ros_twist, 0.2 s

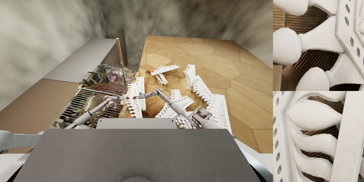R 588 7 143, 30 53 -80, 31 -84 -44, 78. L 582 123 141, 43 -43 -80, -9 -90 43, 78. Base. Camera 114 -1 955, 59 0 -81, 0 -100 0

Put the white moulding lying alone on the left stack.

right_twist: {linear: {x: 0.061, y: -0.057, z: -0.021}, angular: {x: -0.02, y: 0.01, z: -0.07}}
right_gripper: {position: 0.076}
left_twist: {linear: {x: 0.076, y: -0.040, z: -0.019}, angular: {x: 0.04, y: 0.04, z: -0.09}}
left_gripper: {position: 0.078}
cmd_vel: {linear: {x: 0.000, y: 0.000}, angular: {z: 0.00}}
